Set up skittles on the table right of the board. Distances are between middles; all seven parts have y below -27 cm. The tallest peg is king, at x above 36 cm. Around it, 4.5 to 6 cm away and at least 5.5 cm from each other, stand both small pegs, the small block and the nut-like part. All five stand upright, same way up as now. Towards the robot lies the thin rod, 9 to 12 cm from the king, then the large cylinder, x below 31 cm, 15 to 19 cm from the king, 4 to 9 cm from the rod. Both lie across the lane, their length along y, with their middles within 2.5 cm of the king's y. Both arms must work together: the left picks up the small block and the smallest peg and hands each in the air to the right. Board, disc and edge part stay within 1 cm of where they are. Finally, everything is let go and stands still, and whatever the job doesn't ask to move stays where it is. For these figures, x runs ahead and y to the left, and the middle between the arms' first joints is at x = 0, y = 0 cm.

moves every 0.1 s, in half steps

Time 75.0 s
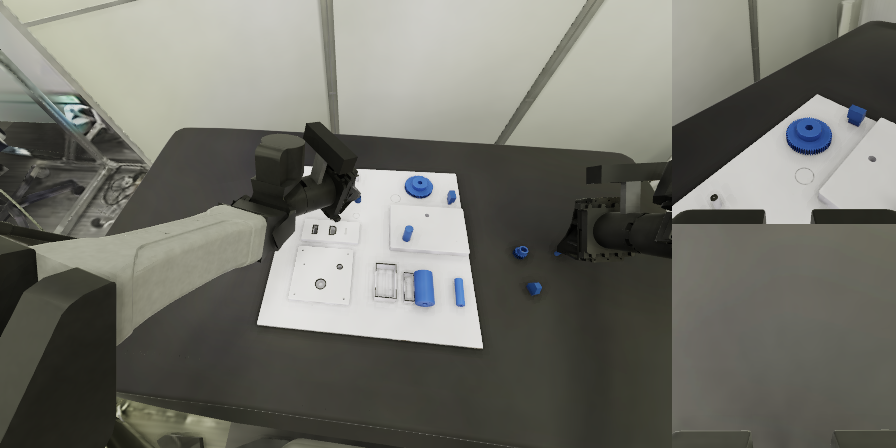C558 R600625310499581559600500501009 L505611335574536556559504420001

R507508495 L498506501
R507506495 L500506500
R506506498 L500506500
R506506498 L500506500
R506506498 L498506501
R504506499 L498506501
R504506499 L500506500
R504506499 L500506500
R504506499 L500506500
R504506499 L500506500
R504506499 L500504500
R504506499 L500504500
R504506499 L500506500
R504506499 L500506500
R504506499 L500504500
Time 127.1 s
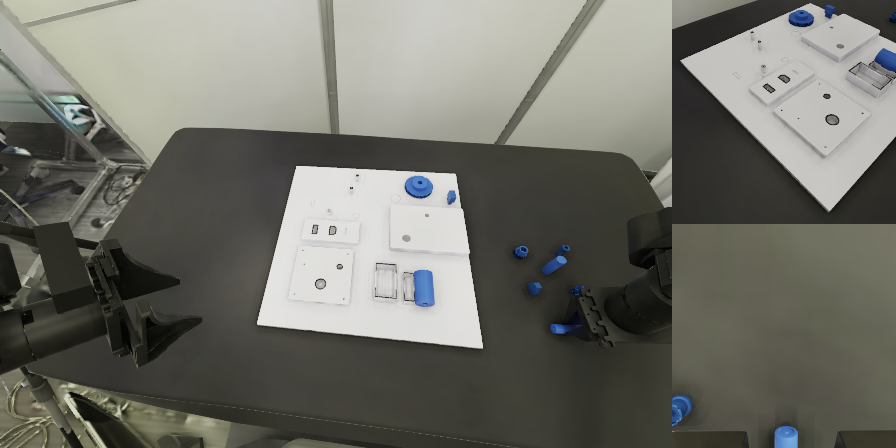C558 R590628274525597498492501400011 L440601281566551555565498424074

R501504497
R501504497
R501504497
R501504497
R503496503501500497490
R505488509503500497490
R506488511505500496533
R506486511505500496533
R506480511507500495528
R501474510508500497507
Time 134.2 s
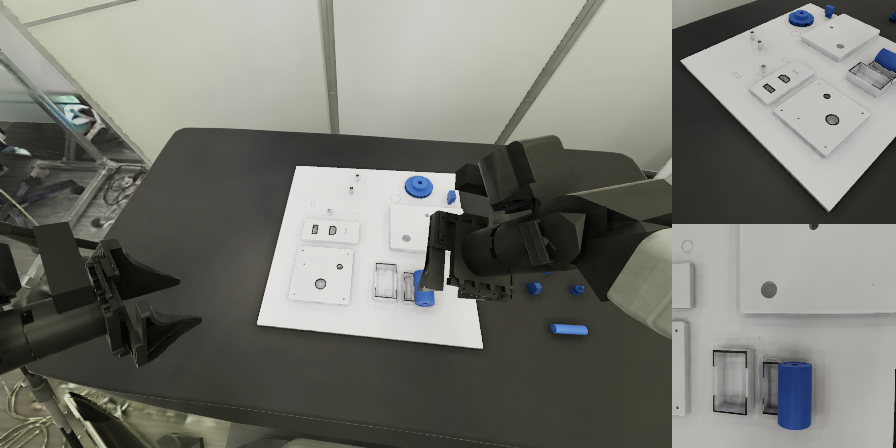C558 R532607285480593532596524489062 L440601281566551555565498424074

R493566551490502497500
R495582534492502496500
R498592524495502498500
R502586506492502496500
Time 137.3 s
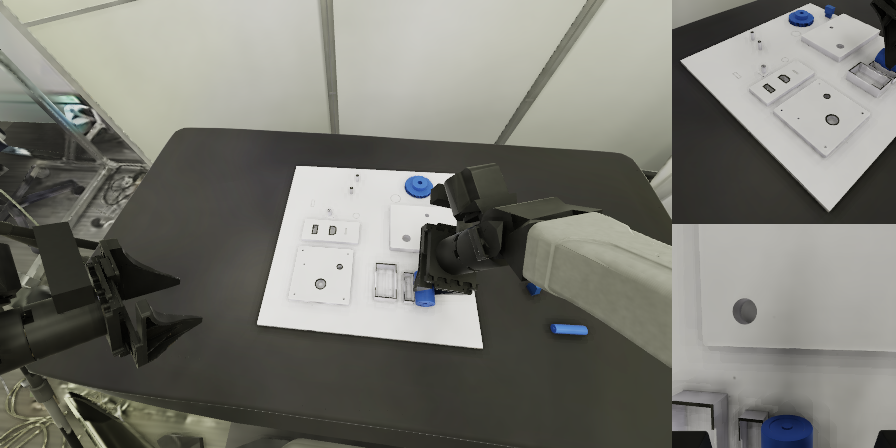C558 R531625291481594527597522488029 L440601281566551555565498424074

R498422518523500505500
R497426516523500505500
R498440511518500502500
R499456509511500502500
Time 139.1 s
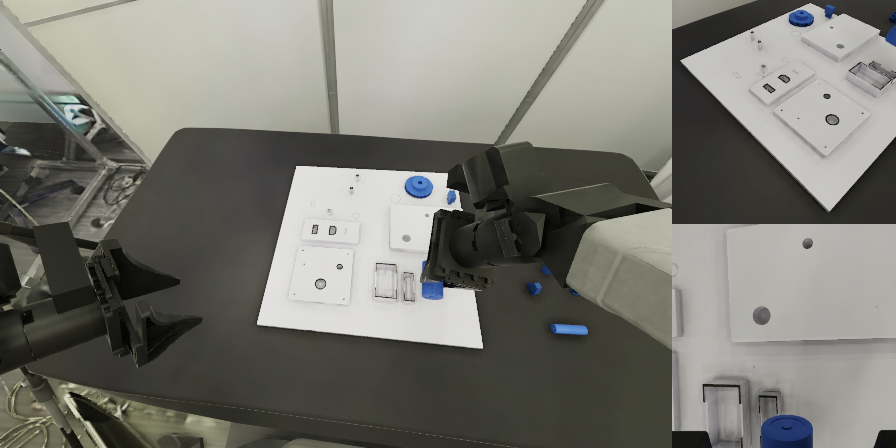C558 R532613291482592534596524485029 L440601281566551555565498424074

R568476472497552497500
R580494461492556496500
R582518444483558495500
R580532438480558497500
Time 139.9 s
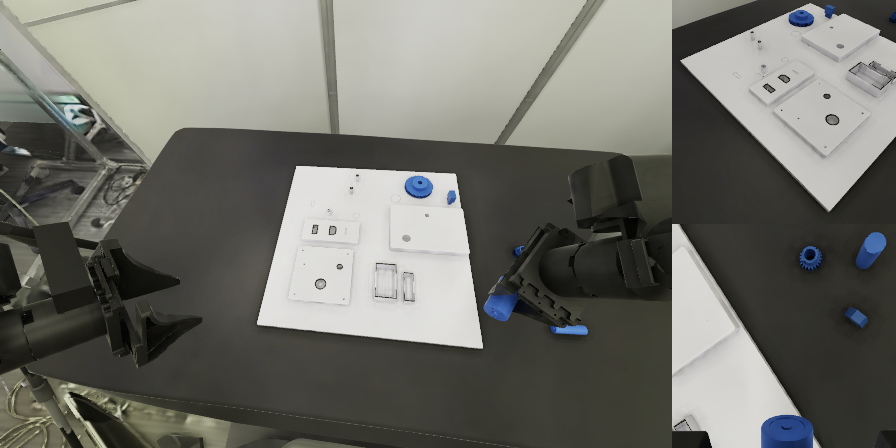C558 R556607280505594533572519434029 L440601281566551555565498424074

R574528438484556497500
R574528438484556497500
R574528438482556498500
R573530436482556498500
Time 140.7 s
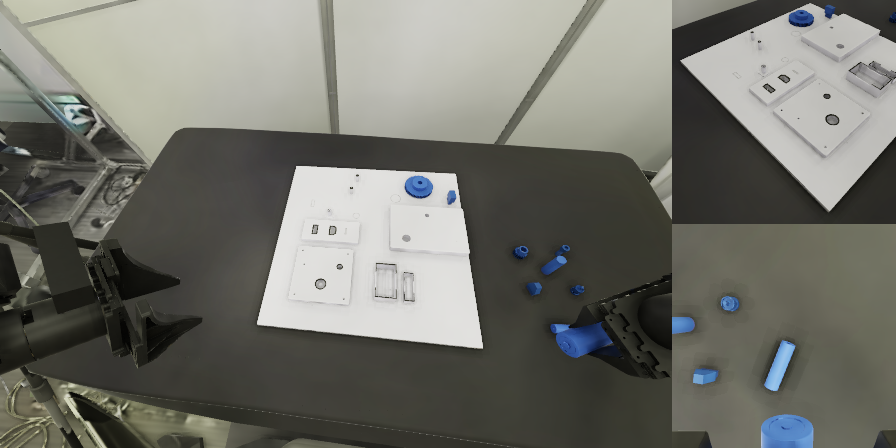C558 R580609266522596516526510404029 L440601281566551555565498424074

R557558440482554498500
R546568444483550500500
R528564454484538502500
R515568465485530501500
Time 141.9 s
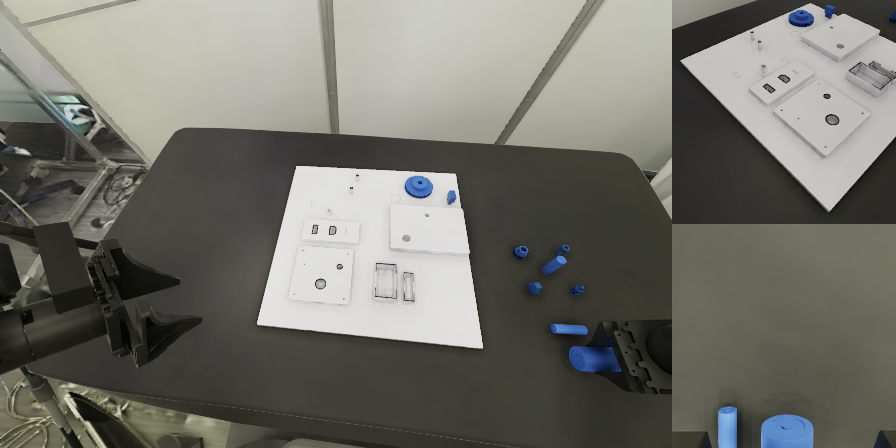C558 R589620262528596504493506400029 L440601281566551555565498424074

R493558468485504505500
R493550468485504505500
R494544470487504505500
R494540470487504505500
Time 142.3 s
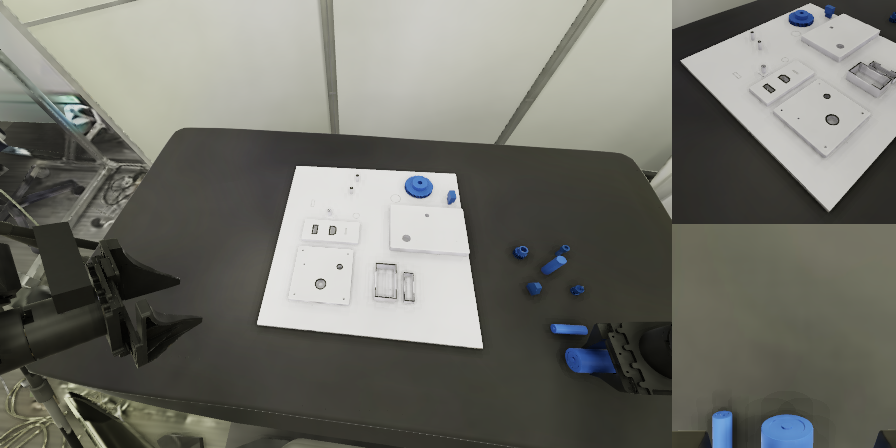C558 R589622262527596503493506400029 L440601281566551555565498424074

R494540470487504505500
R494538470487504505500
R494538470487504505500
R495532474489504504500
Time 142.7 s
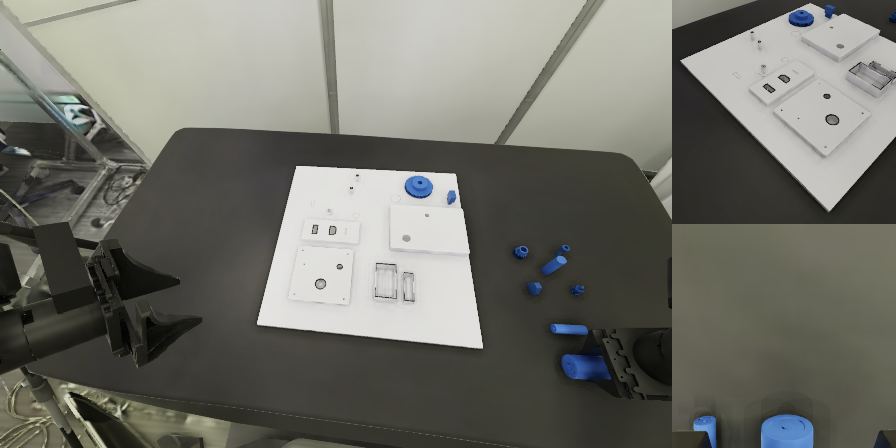C558 R588626259526597499492501400029 L440601281566551555565498424074

R499518485494502500500
R501506496
R501506496
R503498501501500497500
R507492508505500496500
R507490508505500496534
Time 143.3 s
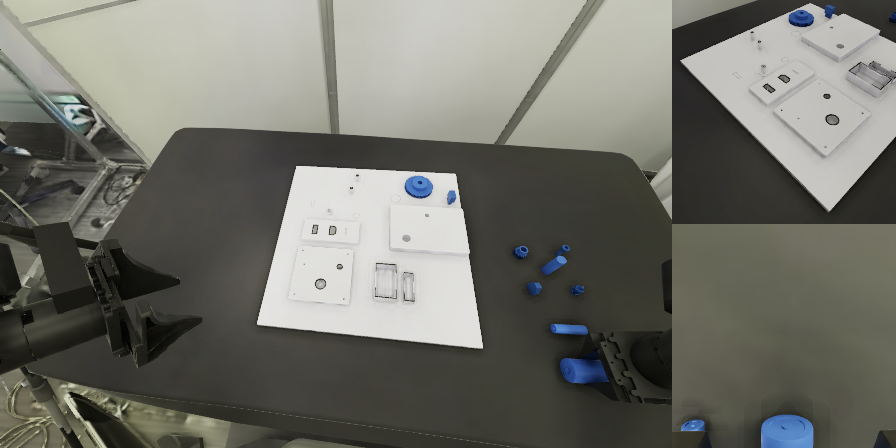C558 R588626258526597498492501400034 L440601281566551555565498424074

R507490508505500496534
R505482509507500495523
R506474511509500497500
R507462514514500493500
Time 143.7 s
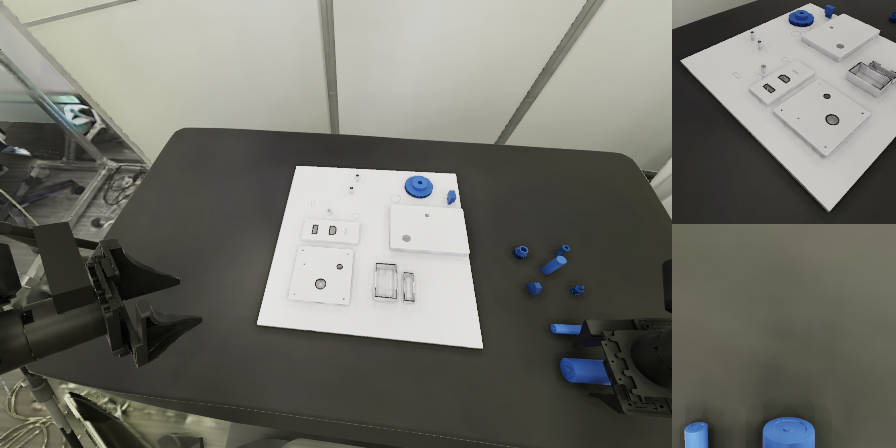C558 R589626259527596499492501400063 L440601281566551555565498424074

R509448518520500491500
R509436520526500489500
R507432521526500489500
R493428515526498495500
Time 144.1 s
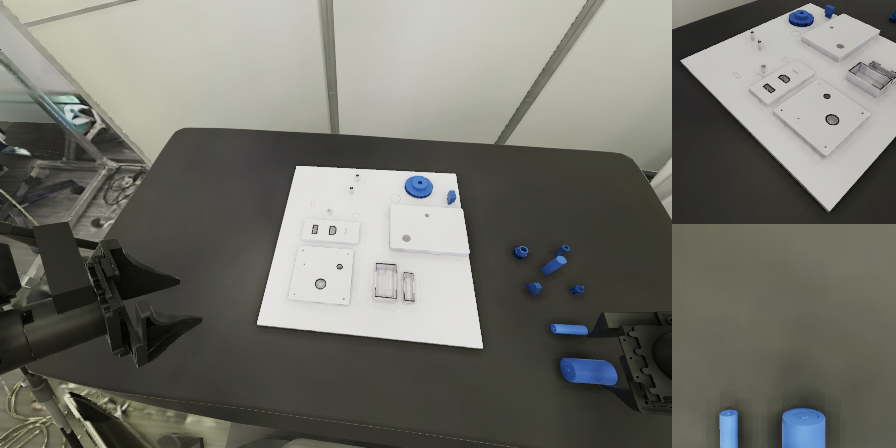C558 R590618261531594509492513401063 L440601281566551555565498424074

R478426510524498502500
R451414506529496509512
R432402511535494515512
R423398516539492516506
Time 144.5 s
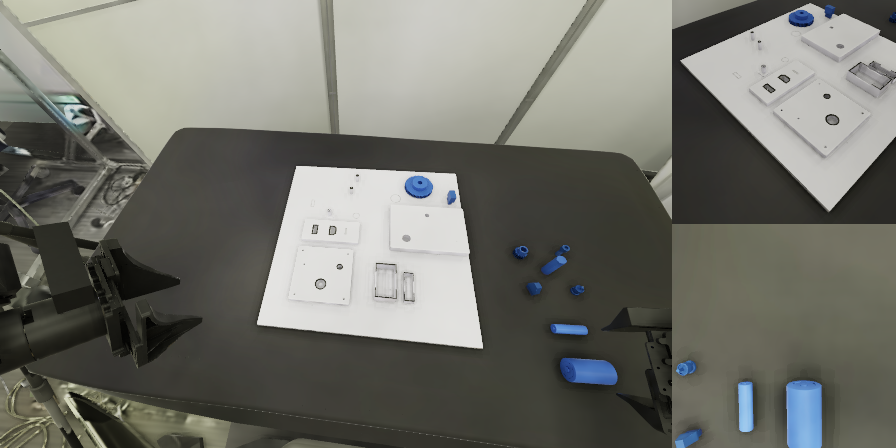C558 R585607260530593520491523403075 L440601281566551555565498424074

R419402518538490518500
R432420518531492517500
R445430517526494514500
R462446520520494510500
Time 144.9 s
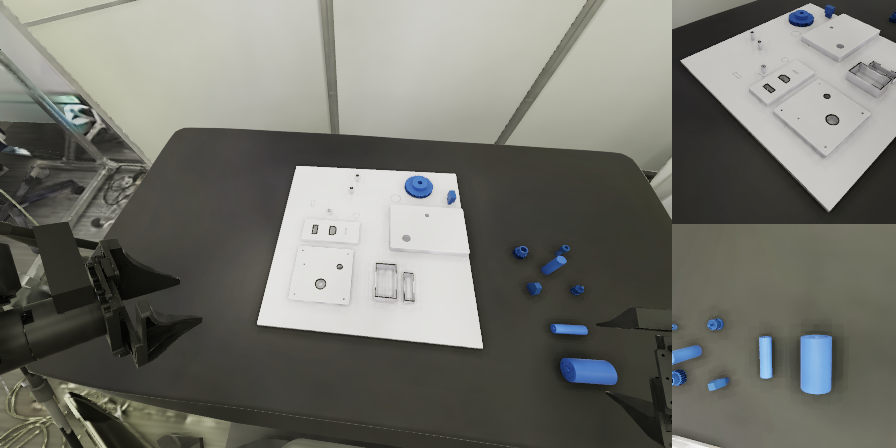C558 R577600260524592530491533406075 L440601281566551555565498424074

R474454517517496507500
R483460517514496504500
R484462516513494502500
R484462516513494502500
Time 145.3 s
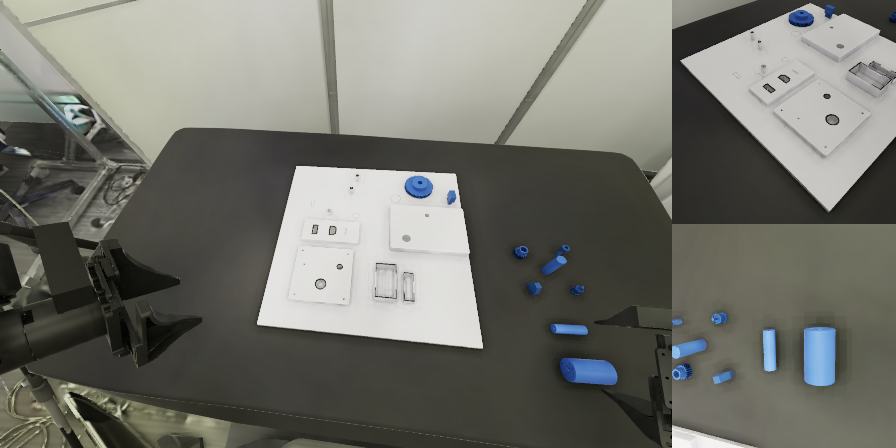C558 R576598260522592532490535407075 L440601281566551555565498424074

R486464514513494502500
R489468512511496500500
R494482506506498500500
R497494503
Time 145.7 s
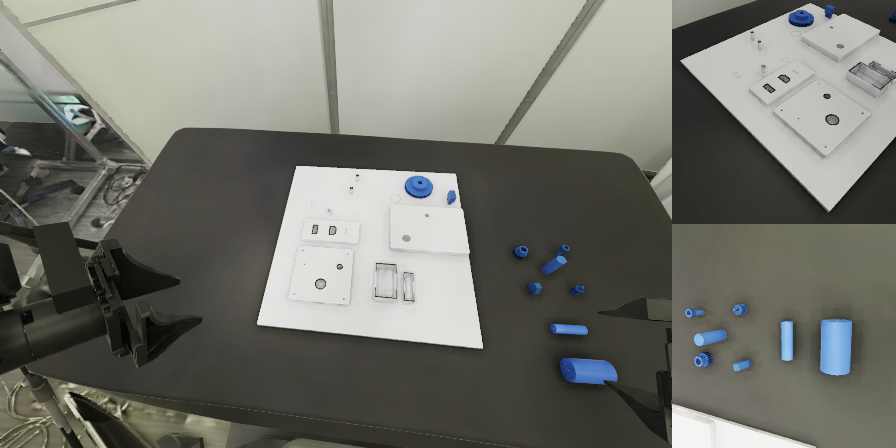C558 R574594262521590537492540409075 L440601281566551555565498424074

hold
hold
hold
hold
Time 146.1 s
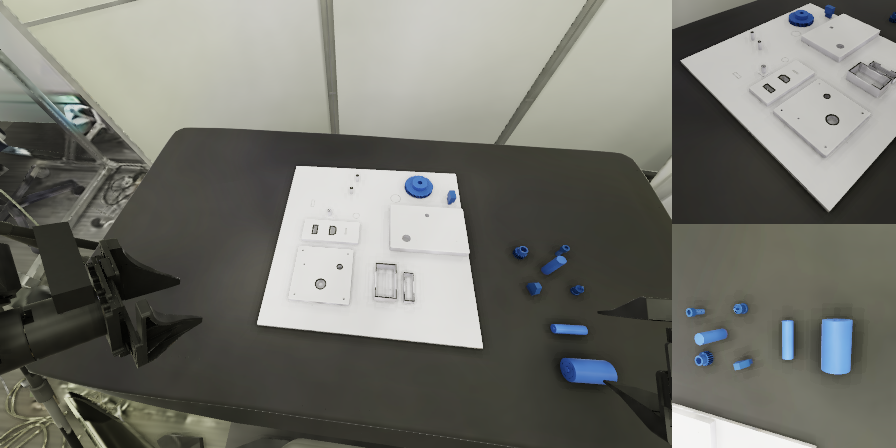C558 R574594262521590538492540409075 L440601281566551555565498424074

hold
hold
hold
hold
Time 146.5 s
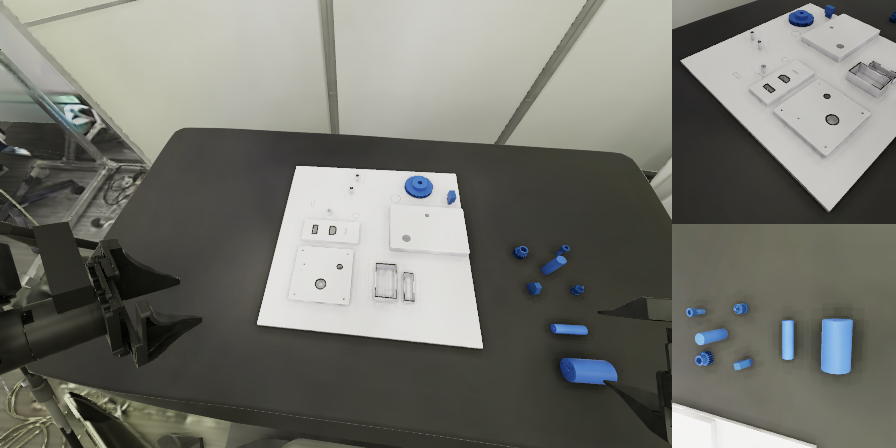C558 R574594262521590538492540409075 L440601281566551555565498424074

hold
hold
hold
hold
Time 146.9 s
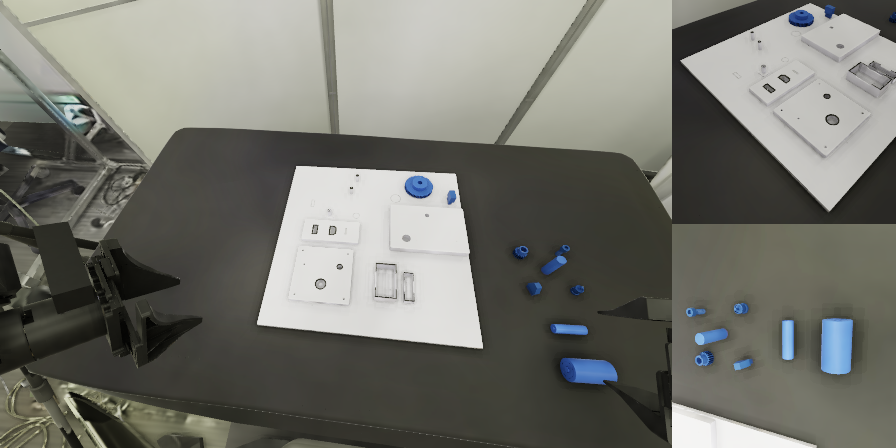C558 R574594262521590538492540409075 L440601281566551555565498424074

done
